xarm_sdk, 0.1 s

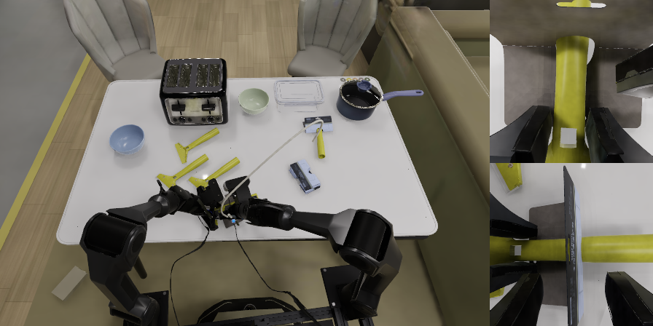R 276 22 73, 44 22 -87, 30 -95 -9, 44. L 291 85 25, 16 -52 -84, -95 -31 1, 23. Camera -86 27 906, 54 -4 -84, -6 -100 0
right.set_servo_cartesian([275.6, 21.6, 73.4, -174.4, -28.9, 14.8])
right.set_gripper_position(455)
left.set_servo_cartesian([291.3, 84.8, 24.5, 179.6, -33.3, -72.0])
left.set_gripper_position(239)

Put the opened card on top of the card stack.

right.set_servo_cartesian([281.2, 26.5, 80.6, -172.6, -30.2, 14.4])
left.set_servo_cartesian([291.4, 84.8, 24.6, 179.6, -33.3, -72.0])
left.set_gripper_position(0)
